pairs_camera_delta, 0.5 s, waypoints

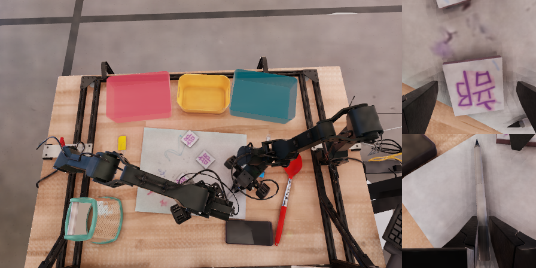R 125 200 941, -50 71 50, -71 -66 23, 8. L -9 251 917, 1 32 95, 88 -45 14, 69. Camera 972, -2 -33 -94

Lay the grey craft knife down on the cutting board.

R: position x=+1 y=+0 z=+2 rotation rx=+0.5 ry=+0.2 rz=+0.0 grip=-8 | L: position x=+0 y=+2 z=+5 rotation rx=-1.1 ry=-2.3 rz=-8.7 grip=-8
